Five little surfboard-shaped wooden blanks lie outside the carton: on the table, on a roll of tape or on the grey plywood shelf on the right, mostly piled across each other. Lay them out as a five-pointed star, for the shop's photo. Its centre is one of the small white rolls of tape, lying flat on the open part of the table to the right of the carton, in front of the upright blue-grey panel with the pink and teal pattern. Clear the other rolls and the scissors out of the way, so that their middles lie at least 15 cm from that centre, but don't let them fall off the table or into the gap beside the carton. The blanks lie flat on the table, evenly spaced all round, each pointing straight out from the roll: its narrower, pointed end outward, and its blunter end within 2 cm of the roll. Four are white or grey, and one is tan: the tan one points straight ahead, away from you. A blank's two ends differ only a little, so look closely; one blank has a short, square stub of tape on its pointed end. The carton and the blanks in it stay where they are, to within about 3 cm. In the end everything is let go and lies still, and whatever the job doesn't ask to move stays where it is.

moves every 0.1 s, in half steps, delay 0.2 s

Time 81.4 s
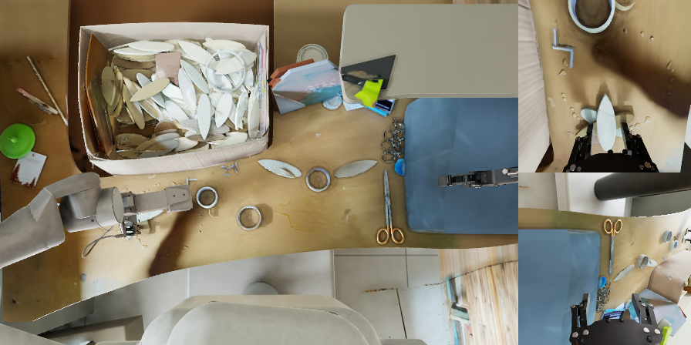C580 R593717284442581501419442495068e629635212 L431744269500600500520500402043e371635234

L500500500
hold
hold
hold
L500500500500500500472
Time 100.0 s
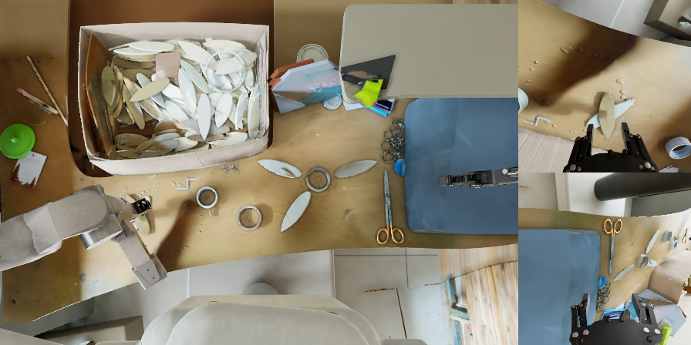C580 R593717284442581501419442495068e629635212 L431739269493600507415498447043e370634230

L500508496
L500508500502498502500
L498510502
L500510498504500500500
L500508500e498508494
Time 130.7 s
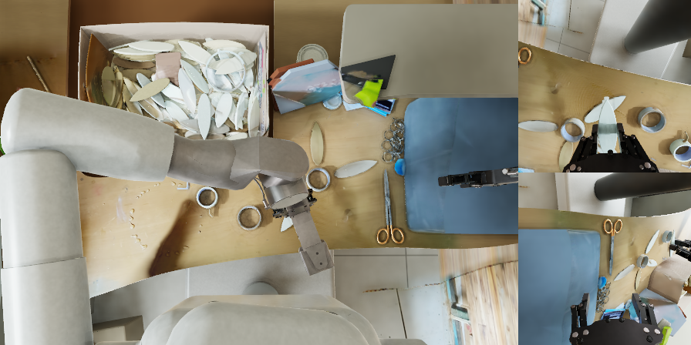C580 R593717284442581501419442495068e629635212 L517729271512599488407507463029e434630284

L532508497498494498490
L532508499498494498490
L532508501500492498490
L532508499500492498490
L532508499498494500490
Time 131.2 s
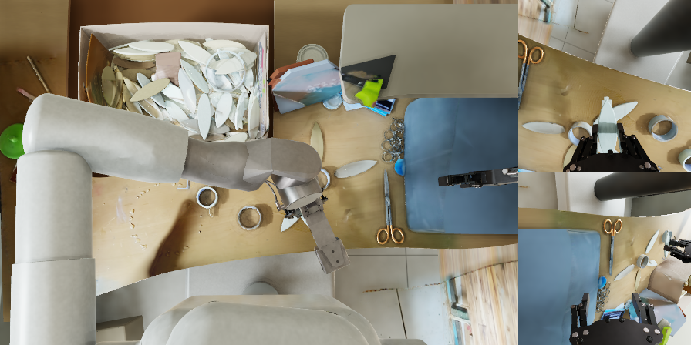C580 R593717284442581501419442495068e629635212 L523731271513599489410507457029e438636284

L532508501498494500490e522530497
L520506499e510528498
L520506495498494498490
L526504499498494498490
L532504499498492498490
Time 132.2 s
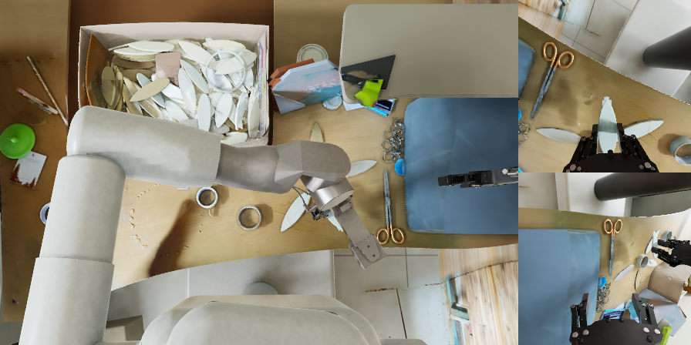C580 R593717284442581501419442495068e629635212 L537734272516598489416507447029e447644283

L520502499e508528494
L514510495498496498490
L512514497500496500490
L510518498
L510516500498496500490
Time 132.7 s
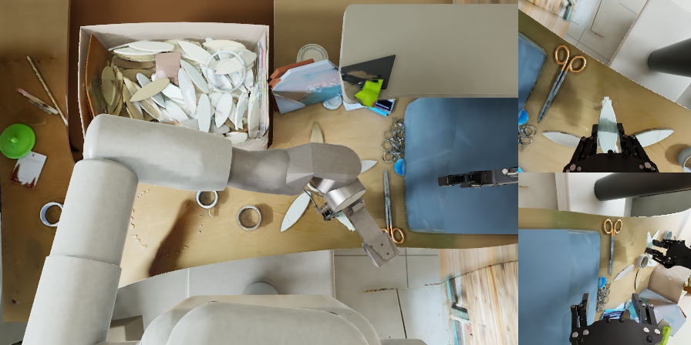C580 R593717284442581501419442495068e629635212 L541736272517598489418508443029e451648282

L508516500
L508514500
L508512498500498498490e502522494
L508510498e500524494
L506510496
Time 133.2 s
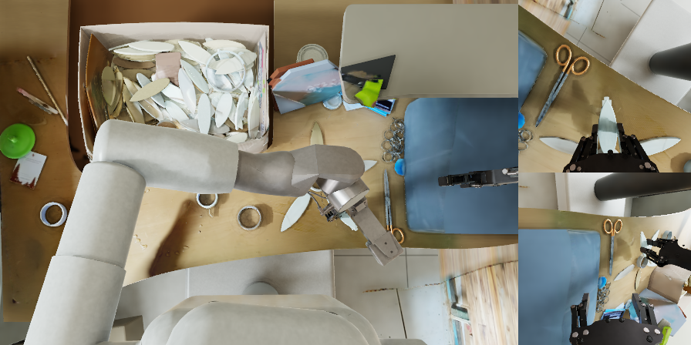C580 R593717284442581501419442495068e629635212 L543739272517598490419508442029e452651281

L502506500
L502506500
L502508498
L502510498
L502510498
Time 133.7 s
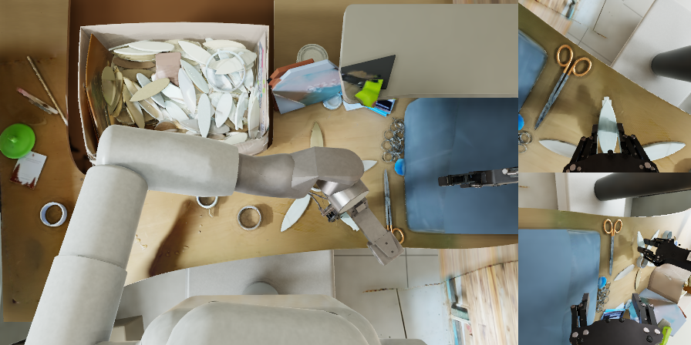C580 R593717284442581501419442495068e629635212 L543741272518598489420508441029e452654280

L502510500
L502510500
L502508500e500518494
L502508498e500520494
L502508496
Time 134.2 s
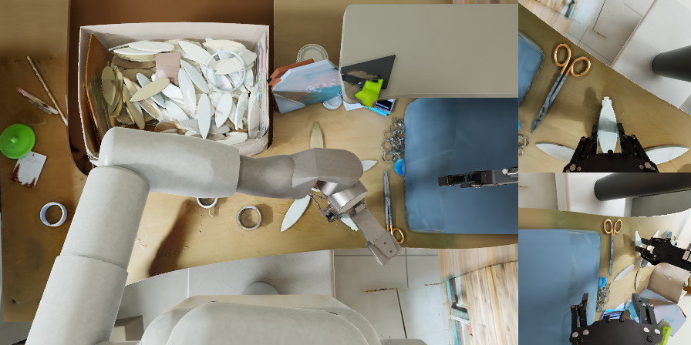C580 R593717284442581501419442495068e629635212 L544743272518598490420508441029e453655279

L500508500
L500504500500498500516
L500502500500498500516
L500502500500500500513
hold
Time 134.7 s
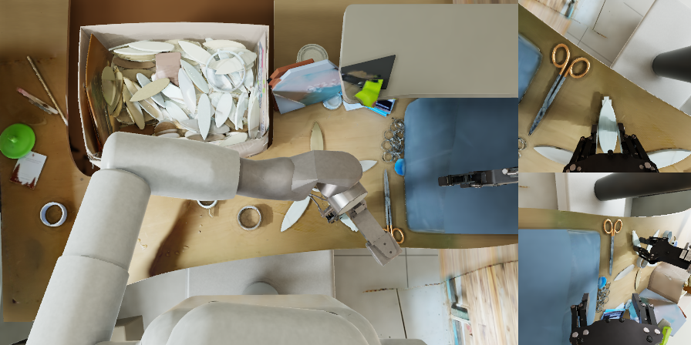C580 R593717284442581501419442495068e629635212 L544744271518598489420508440041e453657279

hold
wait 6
L500482500
L498464500
L480448503500500502500
L460444504502498504500
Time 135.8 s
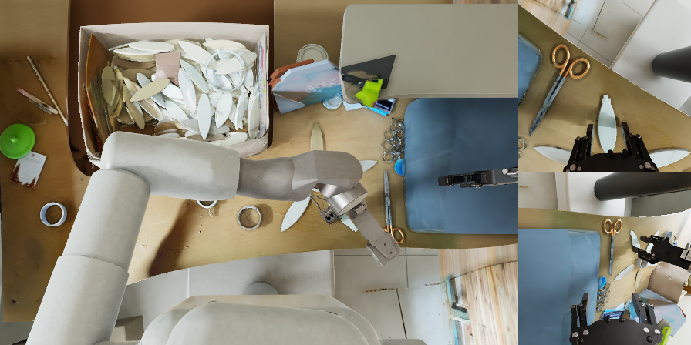C580 R593717284442581501419442495068e629635212 L544742271518598489420508441044e451655280

L434438505504498506500
L416434504504500506500
L434452505
L460472504502500502500
L472482499502500504500e482464505
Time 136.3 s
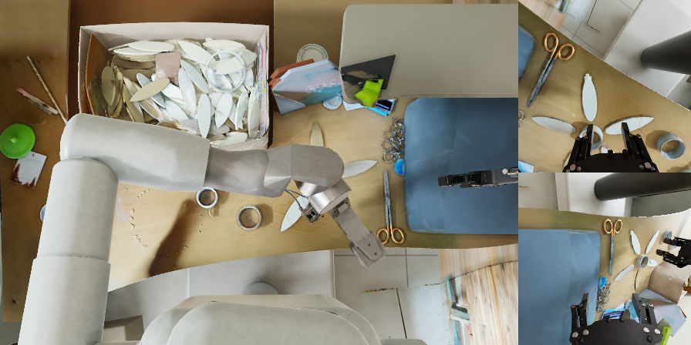C580 R593717284442581501419442495068e629635212 L529728272514599491420506440044e441647283

L472482501e484460505
L470482505
L470484505
L472484501502500502500
L476486501e488468501
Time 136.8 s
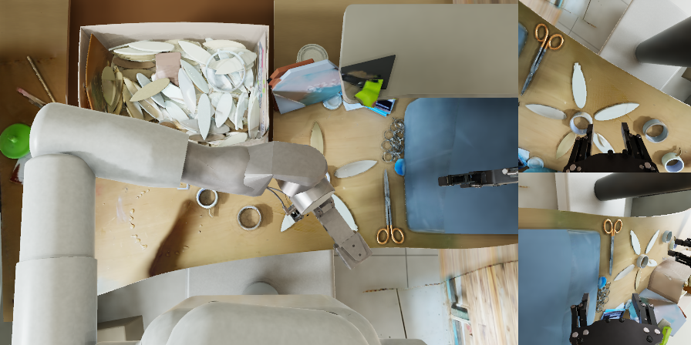C580 R593717284442581501419442495068e629635212 L522725272512599492420505440044e435640283

L474492501502500502500e488468501
L470498505
L468502501502500504500
L468502501
L468502501
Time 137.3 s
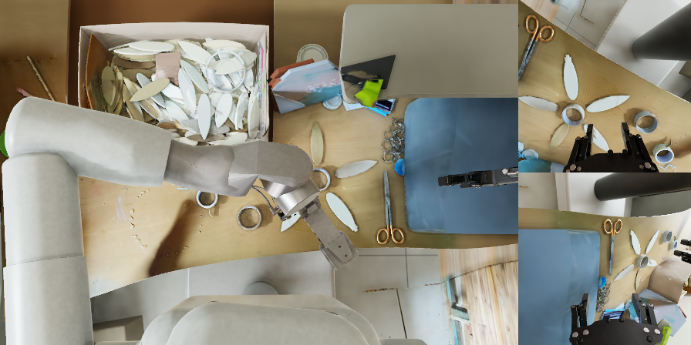C580 R593717284442581501419442495068e629635212 L516723272511599493420505441044e430635283

L468502501500500504500
L468502501e484476497
L472500501e486476497
L470502503504500502500
L470504501
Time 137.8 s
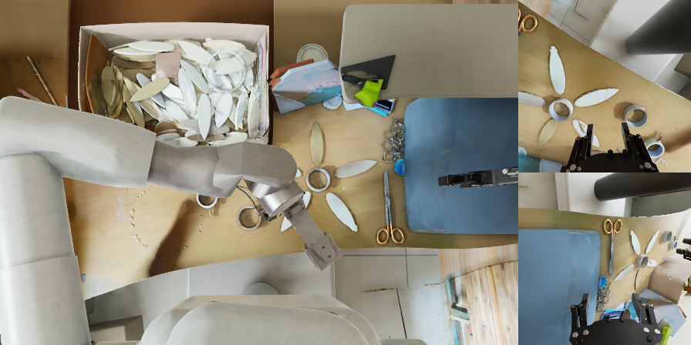C580 R593717284442581501419442495068e629635212 L509724272509599494420503441044e425633282

L468506501502500504500
L470504501
L470504501
L468504501502500502500
L468506501
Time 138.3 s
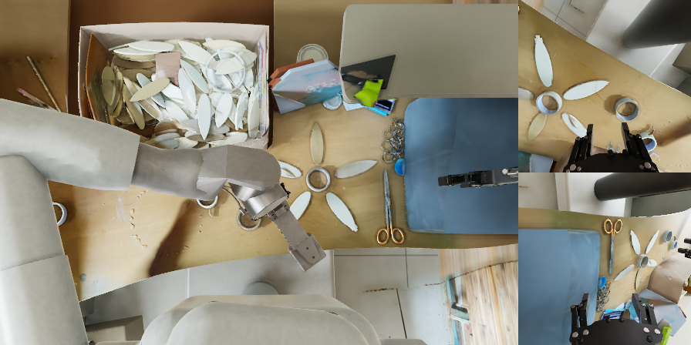C580 R593717284442581501419442495068e629635212 L502726272507600495419503441044e420631281

L474504499502500504500
L472504501
L470504501
L468506501
L470504501502500502500
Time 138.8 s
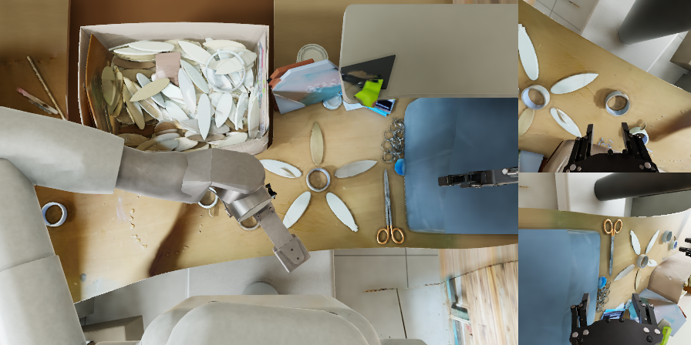C580 R593717284442581501419442495068e629635212 L495727272505600497419502441044e416630280

L470504501e484488493
L470504501502500504500
L468504501
L472504501
L474504499
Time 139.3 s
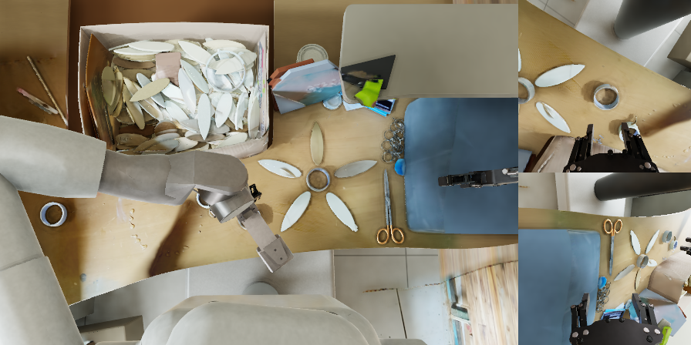C580 R593717284442581501419442495068e629635212 L487729273503600498419501441044e411628278

L478504501502498502500
L480504501
L482504501
L482504501
L484502501500500502500
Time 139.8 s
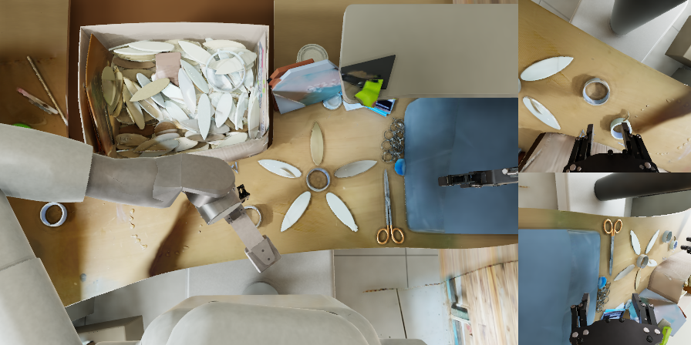C580 R593717284442581501419442495068e629635212 L482730273502600499420501441044e407627276

L486502501
L488502501
L488502501
L490500500
L490500500502500502500
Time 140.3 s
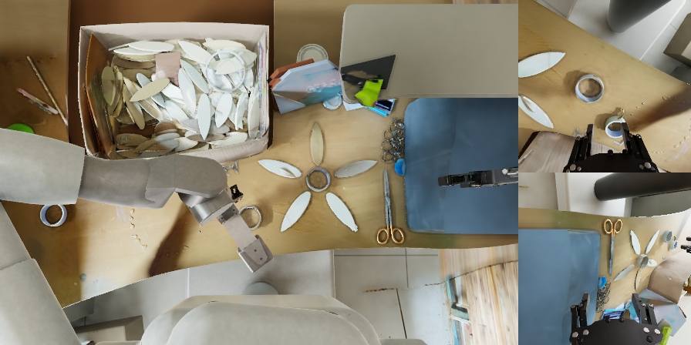C580 R593717284442581501419442495068e629635212 L479731273501600499420500441044e405627275

L490502500
L490502500
L490502500
L492500500
L490500500
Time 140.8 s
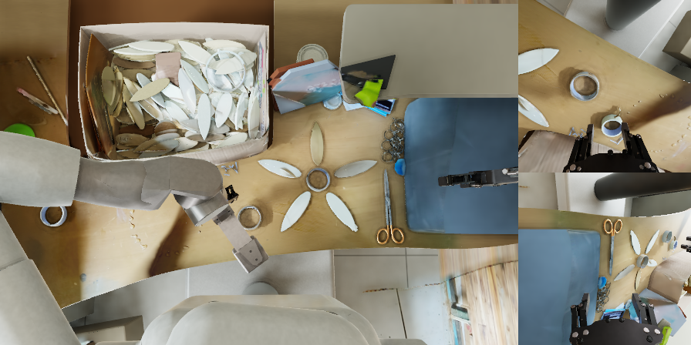C580 R593717284442581501419442495068e629635212 L477732273500600499420500441044e404627274

L490500502
L490502502
L492500500
L496500500
hold
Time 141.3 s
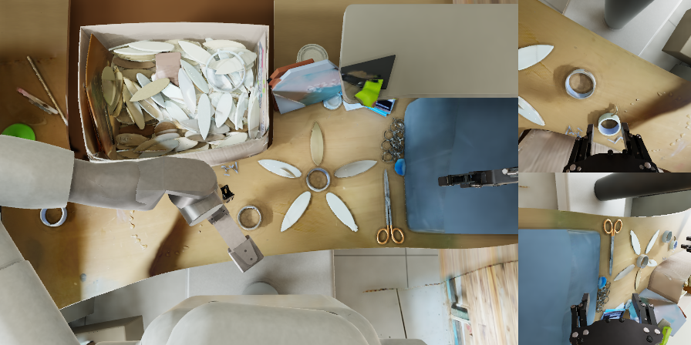C580 R593717284442581501419442495068e629635212 L475732273500600499420500441044e402627273

hold
hold
hold
hold
hold
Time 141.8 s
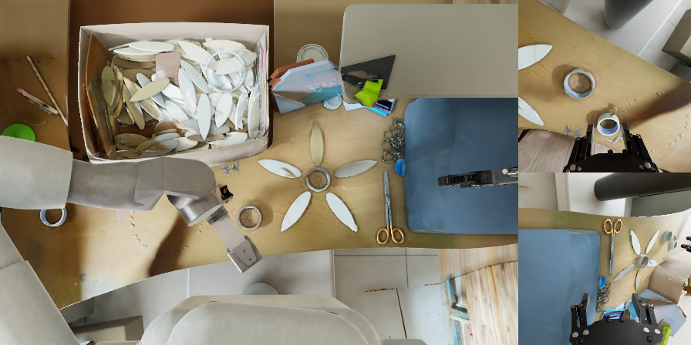C580 R593717284442581501419442495068e629635212 L474732273500600499420500441044e402626273

hold
hold
hold
hold
hold
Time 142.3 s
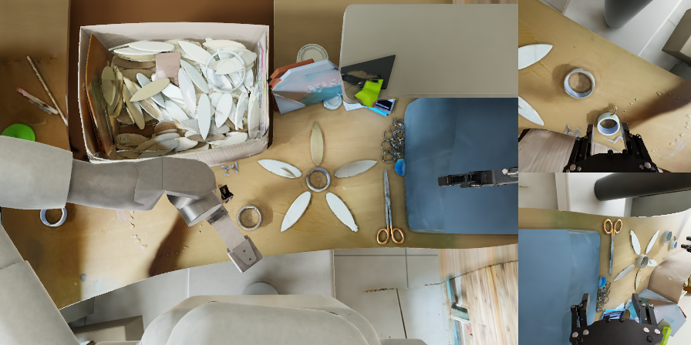C580 R593717284442581501419442495068e629635212 L474732273500600499420500441044e402626273

hold
hold
hold
hold
hold
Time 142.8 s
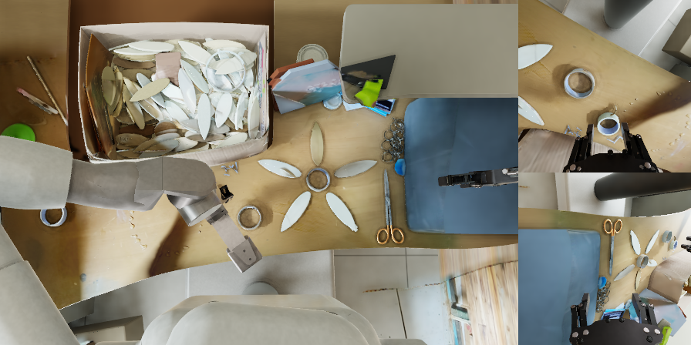C580 R593717284442581501419442495068e629635212 L474732273500600500420500441044e402626273

done
